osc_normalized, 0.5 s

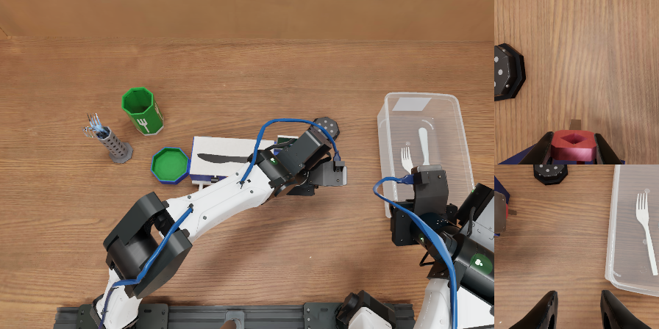R 209 -318 213, 57 5 -82, 9 -100 0, 30. L 326 -177 80, 31 -45 -84, -94 0 -35, 26. Camera 53 -32 861, 35 1 -94, -1 -100 -1

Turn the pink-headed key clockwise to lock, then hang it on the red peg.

[0.000, 0.000, 0.000, 0.000, 0.000, 0.000, 0.36, -0.010, -0.004, 0.001, 0.000, 0.000, 0.000, 0.58]
